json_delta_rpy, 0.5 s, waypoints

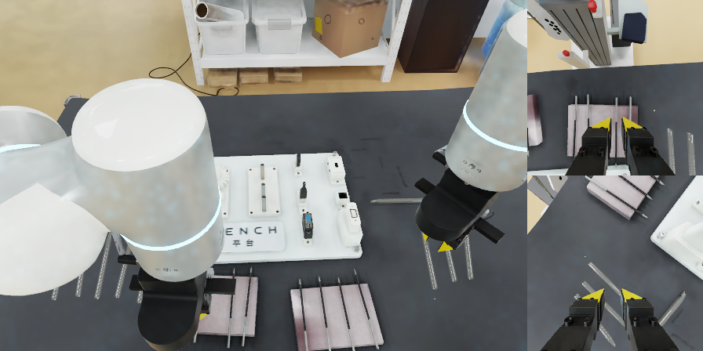R 504 -264 57, -1 0 -100, 79 61 -1, 22. L 394 130 54, 0 0 -100, 6 100 0, 14. Camera 182 24 592, 66 0 -75, -1 -100 -1

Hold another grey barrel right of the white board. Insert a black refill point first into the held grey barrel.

{"right": {"position": {"x": -28.0, "y": 2.3, "z": -8.0}, "rotation": {"roll": 0.2, "pitch": -0.3, "yaw": 43.3}, "grip": 0.28}, "left": {"position": {"x": -0.1, "y": 0.1, "z": 0.0}, "rotation": {"roll": 0.0, "pitch": 0.1, "yaw": -0.1}, "grip": 0.17}}
